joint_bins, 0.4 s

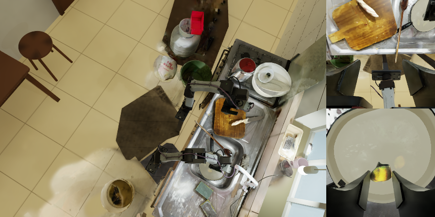R joints 28 137 84 -20 11 22, 403 -39 -58, 34 -3 -94, 7 -100 6, 44. L joints 11 85 111 -88 5 9, 270 271 355, 48 0 -88, 1 -100 0, 87. Camera 111 -330 1638, -16 28 -95, 87 49 0

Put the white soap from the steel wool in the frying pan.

127 137 129 137 128 127 109 128 128 128 128 128 128 255
